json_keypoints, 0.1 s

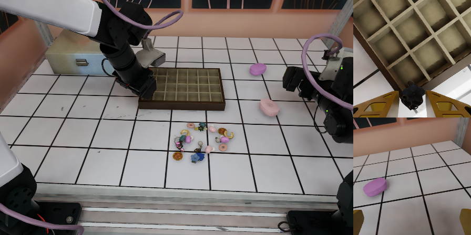R 362 -337 101, 97 -11 -22, -13 -98 -11, 93. L 335 114 62, 32 -19 -93, -57 -82 -3, 20. Camera -151 4 468, 69 3 -72, 3 -100 -1
{"right": {"points": [245.5, -324.3, 127.6, 369.3, -281.5, 106.9, 354.1, -392.8, 94.4]}, "left": {"points": [296.7, 137.6, 173.5, 323.9, 97.8, 61.8, 346.8, 131.0, 62.8]}}

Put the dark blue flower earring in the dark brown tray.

{"right": {"points": [245.5, -324.3, 127.8, 369.4, -281.5, 107.2, 354.2, -392.8, 94.7]}, "left": {"points": [297.8, 136.4, 165.0, 339.4, 93.6, 59.1, 357.5, 128.1, 59.4]}}
